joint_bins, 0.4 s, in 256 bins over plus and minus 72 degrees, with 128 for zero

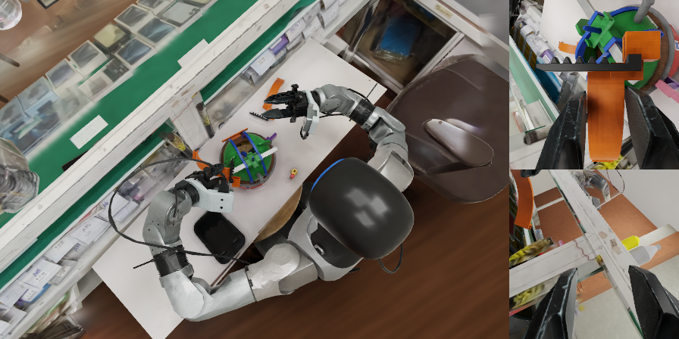R joints -23 -46 12 6 -4 -54 15, 295 -77 248, 42 87 26, 23 -37 90, 36. L joints -65 82 -49 3 -29 -46 -68, 260 101 212, 7 -76 -65, -44 56 -70, 25. Camera 82 155 919, 18 -16 -97, -67 -74 0

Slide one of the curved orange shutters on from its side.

118 138 129 125 114 137 125 116 122 98 139 139 126 115 125 0
